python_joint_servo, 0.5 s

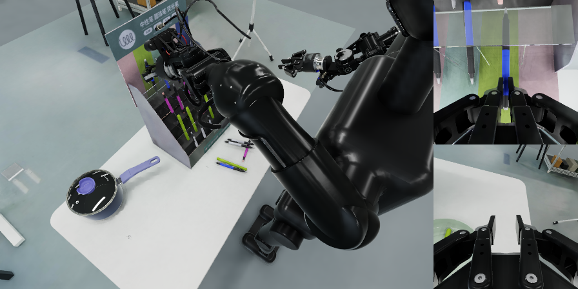R joints -19 -80 60 118 69 10 33, 358 -426 207, 87 -9 -49, 5 -96 27, 30. L joints -119 0 52 -54 8 -5 21, 635 75 376, 86 -9 -51, 10 99 -1, 8. Camera 103 451 860, 32 -45 -84, -82 -58 0
right.servo_j([-0.337, -1.390, 1.054, 2.068, 1.203, 0.179, 0.569])
right.gripper.move(0.030)
left.servo_j([-2.080, -0.005, 0.902, -0.951, 0.134, -0.088, 0.360])
left.gripper.move(0.008)

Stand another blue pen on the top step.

left.servo_j([-2.025, -0.002, 0.837, -0.924, 0.180, -0.118, 0.395])
left.gripper.move(0.000)
